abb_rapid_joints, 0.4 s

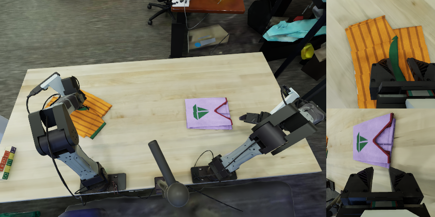R joints -67 107 76 -84 -43 -67, 213 -419 91, 50 56 -66, 1 -77 -64, 39. L joints 15 104 60 -8 -23 -26, 419 437 49, 45 53 -72, 76 -65 -1, 41. Camera -112 -20 851, 48 -3 -87, -8 -100 -1
T_ROB_R: MoveAbsJ [-67.0,107.3,76.3,-84.5,-42.9,-66.6], vmax, fine, tool0;
T_ROB_R: g_MoveTo 38.7;
T_ROB_L: MoveAbsJ [14.5,103.9,60.0,-7.9,-23.3,-25.6], vmax, fine, tool0;
T_ROB_L: g_MoveTo 41.4;

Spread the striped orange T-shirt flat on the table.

T_ROB_R: MoveAbsJ [-67.0,107.3,76.3,-84.2,-42.9,-66.4], vmax, fine, tool0;
T_ROB_R: g_MoveTo 39.5;
T_ROB_L: MoveAbsJ [14.5,104.9,59.5,-6.3,-23.7,-25.9], vmax, fine, tool0;
T_ROB_L: g_MoveTo 40.4;
